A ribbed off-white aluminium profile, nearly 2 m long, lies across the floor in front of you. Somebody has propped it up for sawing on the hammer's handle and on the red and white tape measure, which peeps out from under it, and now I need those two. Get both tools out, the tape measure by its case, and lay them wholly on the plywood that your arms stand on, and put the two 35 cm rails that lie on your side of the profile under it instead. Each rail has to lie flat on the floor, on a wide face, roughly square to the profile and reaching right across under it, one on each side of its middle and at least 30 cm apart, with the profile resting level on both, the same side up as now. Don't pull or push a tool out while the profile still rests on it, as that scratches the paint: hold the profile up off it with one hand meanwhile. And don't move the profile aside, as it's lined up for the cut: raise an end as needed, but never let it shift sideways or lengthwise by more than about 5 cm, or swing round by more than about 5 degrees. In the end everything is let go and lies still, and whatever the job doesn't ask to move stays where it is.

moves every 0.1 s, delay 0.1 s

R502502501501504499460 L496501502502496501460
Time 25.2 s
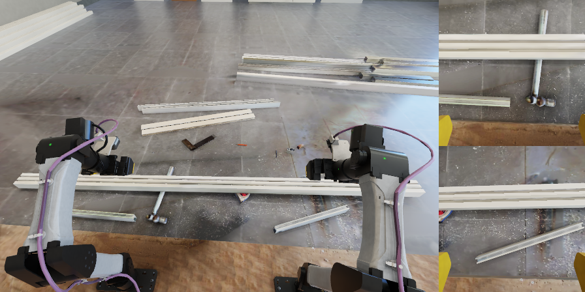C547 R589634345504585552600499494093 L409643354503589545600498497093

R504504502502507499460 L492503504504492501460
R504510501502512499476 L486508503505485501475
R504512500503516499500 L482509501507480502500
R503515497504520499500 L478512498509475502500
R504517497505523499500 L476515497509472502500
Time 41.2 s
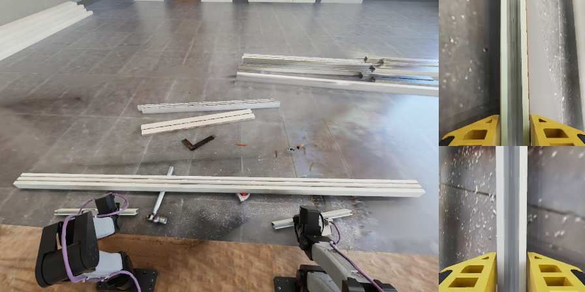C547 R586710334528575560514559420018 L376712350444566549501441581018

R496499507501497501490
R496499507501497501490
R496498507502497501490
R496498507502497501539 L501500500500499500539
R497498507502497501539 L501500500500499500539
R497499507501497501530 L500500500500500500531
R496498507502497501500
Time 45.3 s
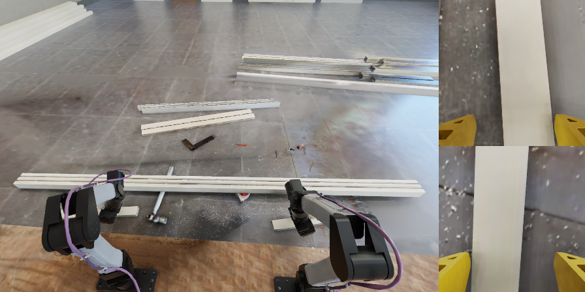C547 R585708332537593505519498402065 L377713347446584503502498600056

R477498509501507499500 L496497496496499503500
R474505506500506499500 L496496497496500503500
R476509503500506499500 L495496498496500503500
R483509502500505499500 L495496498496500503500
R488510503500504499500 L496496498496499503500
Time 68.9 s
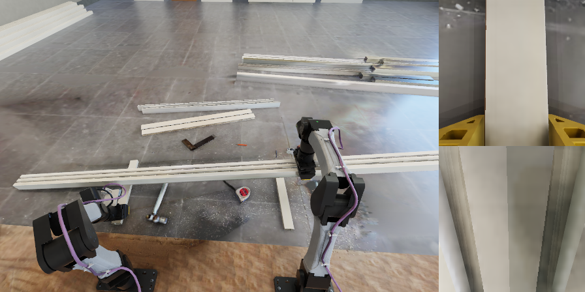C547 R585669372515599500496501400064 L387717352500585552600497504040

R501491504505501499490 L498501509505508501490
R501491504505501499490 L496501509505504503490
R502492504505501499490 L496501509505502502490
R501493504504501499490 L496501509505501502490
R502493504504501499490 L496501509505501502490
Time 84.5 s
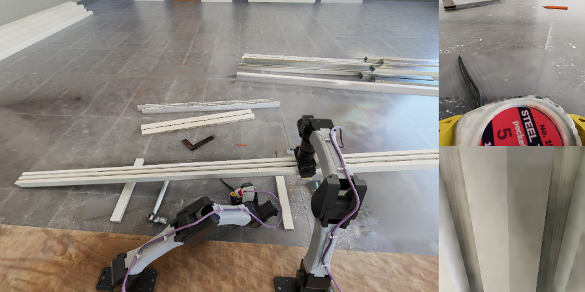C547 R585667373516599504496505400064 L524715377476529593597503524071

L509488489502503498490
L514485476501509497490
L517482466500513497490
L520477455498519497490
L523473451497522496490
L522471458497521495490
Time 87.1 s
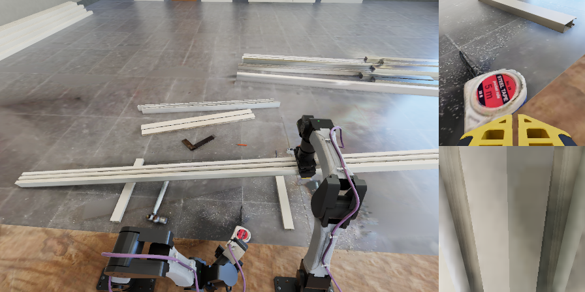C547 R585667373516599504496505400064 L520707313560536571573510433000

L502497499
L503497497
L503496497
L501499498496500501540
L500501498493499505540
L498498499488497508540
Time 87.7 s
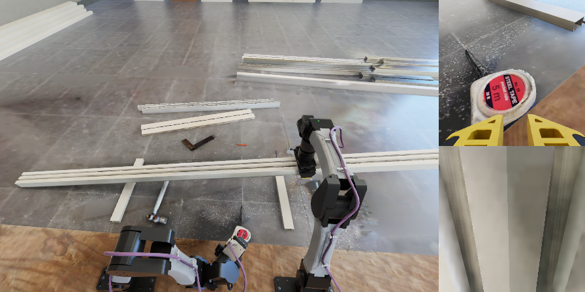C547 R585667373516599504496505400064 L519709315557538573574513434026

L501489500484496508540
L504477501480494507540
L503474501477493508523
L502477499475493509507
L498482498473492510500
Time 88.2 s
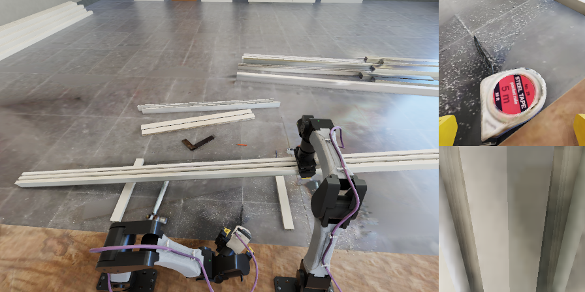C547 R585667373516599504496505400064 L519705317545556570578513439086

L495492497473492512500
L493497496472492513500
L494502495472492513500
L493509494471492514500
L491512492471492515500
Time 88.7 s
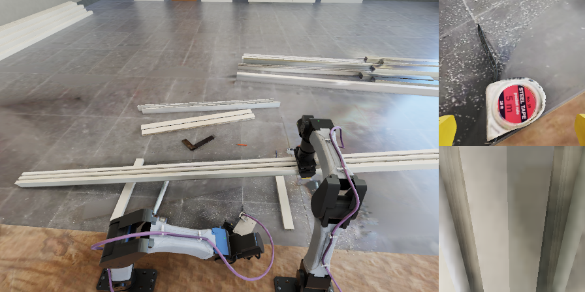C547 R585667373516599504496505400064 L520700320530577556584507446087

L491509492470492514500
L493505491470492512500
L494503491470492511500
L494502491471492511500
L495502491471492511500
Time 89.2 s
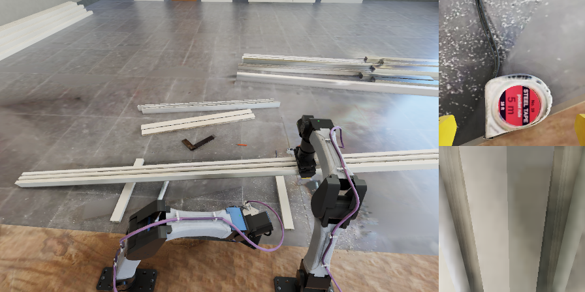C547 R585667373516599504496505400064 L521703322514593534588504453087

L495501491475493509500
L495499490478494507500
L494498488482495505500
L497497489485496503500
L499496490487497502500
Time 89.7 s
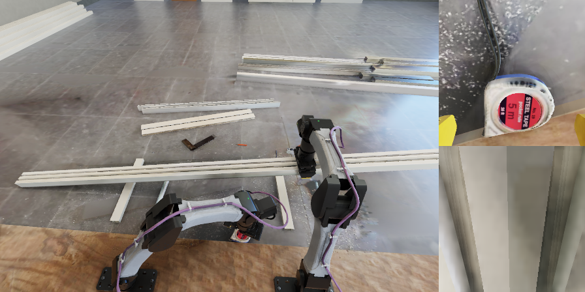C547 R585667373516599504496505400064 L522704324504599515591503459087

L501495491491498501500
L502494491494499500500
L500494490495500500500
L500494490495500500500
L500494490495500500500
L501494489494500499500
L501494489494499499500
L501494489494499500500
L501494490495500500500
L501494490495500500500
L501494489494500499500
L501494489494500499500
L501494489494499499500
L501495490495499500500
L501494490495500500500
L500497487493500500500
L500500483490501500500
L501507482490501499500
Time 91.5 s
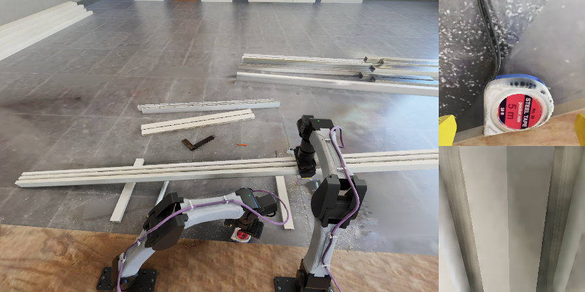C547 R585667373516599504496505400064 L522704324503599512592502460087

L502515483491502499500
L501520484492502499500
L503522485493502499500
L504521487493502498500
L505519489494502498500
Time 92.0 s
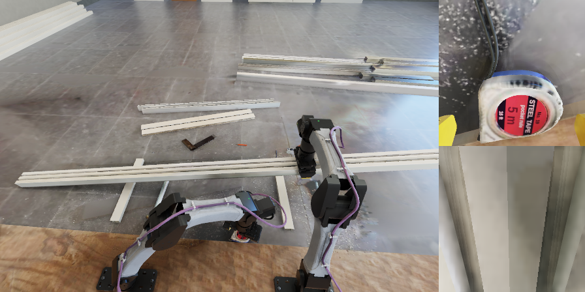C547 R585667373516599504496505400064 L521709322502600508591502459087

L505514489494501498500
L505512489495501498500
L504511489495501498500
L502510489494501499500
L502509489494501499500
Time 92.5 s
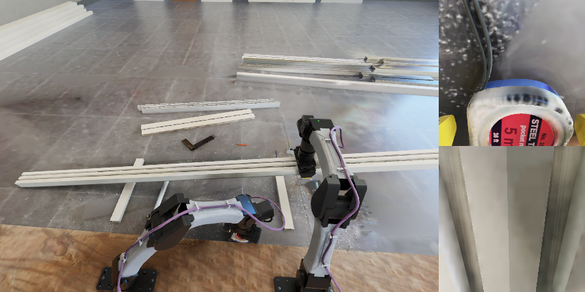C547 R585667373516599504496505400064 L521714322502600508591501459087

L503508489494501499500
L502504492496500499500
L501501495499499500500
L501500495
L501500494
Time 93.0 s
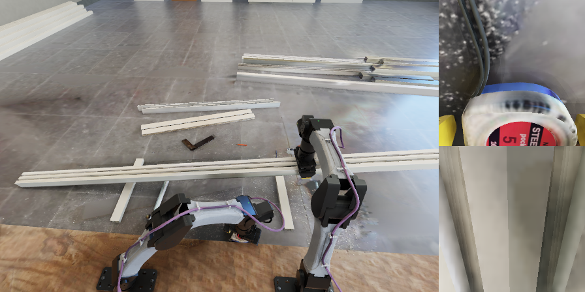C547 R585667373516599504496505400064 L521715322503600508591501459087

L501500494
L501500494
L501500495
L500500496
L500500496
L500500496
L500500496
L500500496
L500500496
L500500496
L500500496
L500500497
L500500497
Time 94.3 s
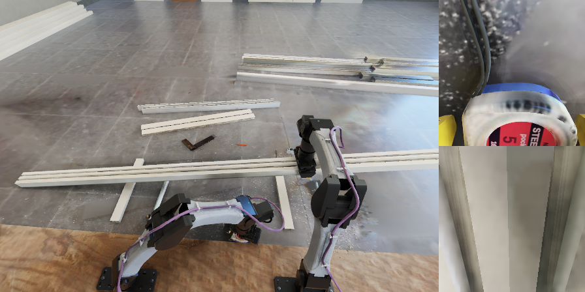C547 R585667373516599504496505400064 L521715322503600508592500460087

L500500497
L500500498
L500500498
L500500498
L500500498
L500500498
L500500498
L500500498
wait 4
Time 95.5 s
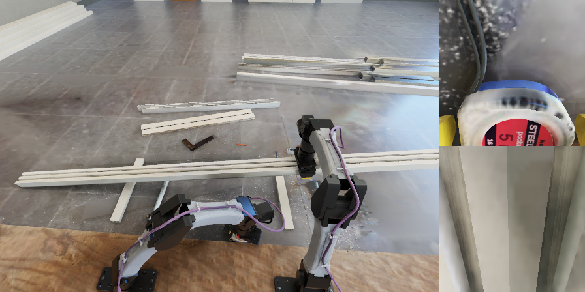C547 R585667373516599504496505400064 L521715321503600507592500460087

hold
hold
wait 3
L501499501500500500460
L501499501500500500460
L500499501500500500460
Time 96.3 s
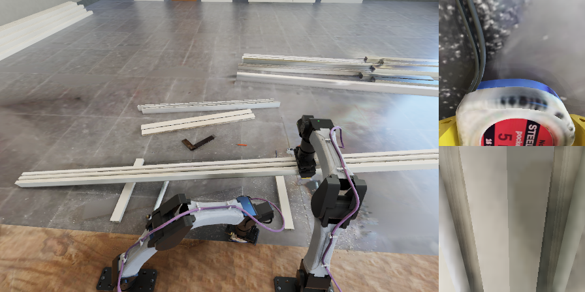C547 R585667373516599504496505400064 L521715321502600506592501460071

L500499501500500499460
L500499501500500499460
L498495502500501501490
L495491503499502502490
L494480504
L495470505
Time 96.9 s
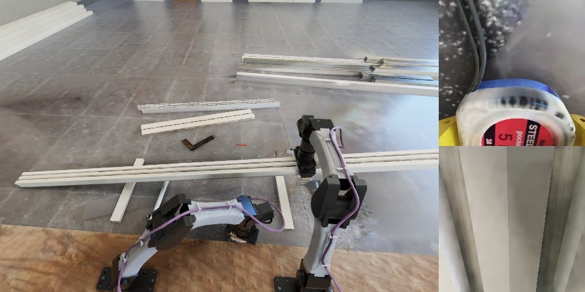C547 R585667373516599504496505400064 L520715320500600506592502460072

L498461501500504500490
L500456497501505498490
L499456485501508498490
L497457474501511497490
L497461462501514496490
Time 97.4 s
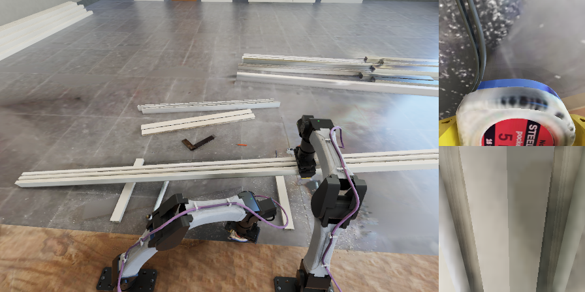C547 R585667373516599504496505400064 L519708319497600504590505457072

L499463456502516494490
L496469459501515495490
L497478460501514495490
L498484461501513494490
L500485461501513493490
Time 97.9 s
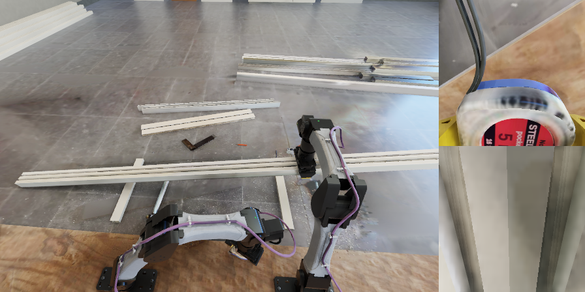C547 R585667373516599504496505400064 L518703301497600504580505441072

L505484459501514490490
L510482459501514488490
L509483461501513488490
L509487461500512489490
L508491464500511490490
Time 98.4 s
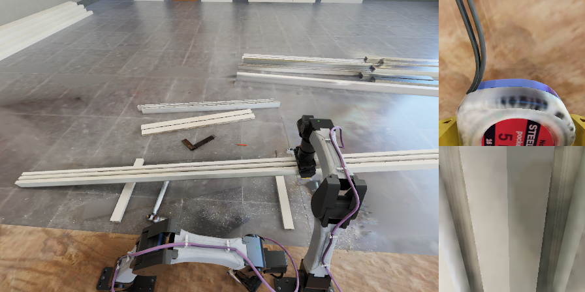C547 R585667373516599504496505400064 L516705284498600505569505428072

L509490475500508490490
L508494481500505491490
L507498487500503492490
L506501489500502493490
L507498493500501493490
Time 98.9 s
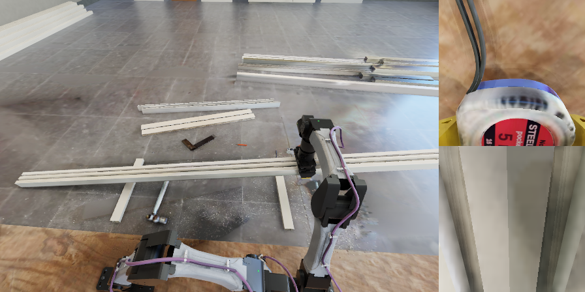C547 R585667373516599504496505400064 L516708274500600505561504421072

L507499493500500493490
L506500495500499494490
L505502495500499495490
L505502495500500495490
L504503496500500495490
